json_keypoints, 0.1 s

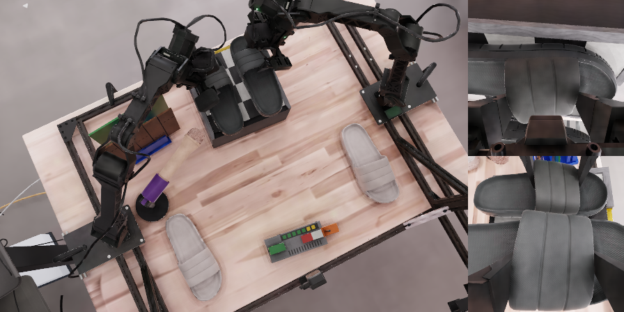R 232 -105 234, -6 55 -83, 99 -7 -12, 68. L 243 24 179, -12 -54 -83, 99 -6 -11, 67. Camera -164 170 1386, 16 -9 -98, -45 -89 1
{"right": {"points": [239.8, -170.8, 334.4, 188.5, -101.9, 239.7, 275.9, -107.8, 229.2]}, "left": {"points": [257.6, 88.4, 278.6, 286.4, 21.0, 174.1, 199.9, 26.2, 183.3]}}

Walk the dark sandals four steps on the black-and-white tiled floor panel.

{"right": {"points": [239.9, -170.7, 334.1, 193.6, -102.2, 238.8, 270.9, -107.4, 229.4]}, "left": {"points": [257.6, 88.5, 278.8, 281.5, 21.3, 174.8, 204.6, 25.9, 183.0]}}
